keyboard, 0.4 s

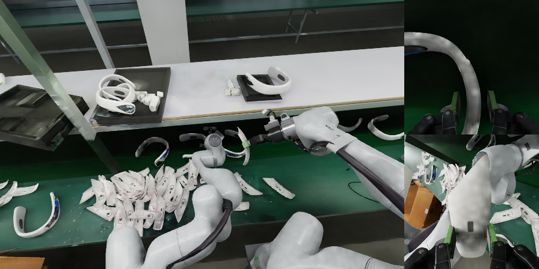R 187 689 518, -80 60 8, 55 67 50, 46. L 15 1062 793, -9 84 54, 100 6 7, 43. Camera 1073, -2 76 64, 100 3 0

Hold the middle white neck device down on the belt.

R> x40 L> r1 x4
